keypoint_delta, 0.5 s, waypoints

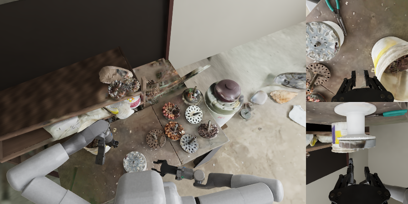R -2 1112 208, -94 24 25, -26 0 -96, 32. L -244 1050 310, 1 100 -1, -98 1 19, 20. Camera 1276, -1 87 50, 100 1 0

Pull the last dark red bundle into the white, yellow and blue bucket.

R500500500499500496501500504 L544527473497500511501501493
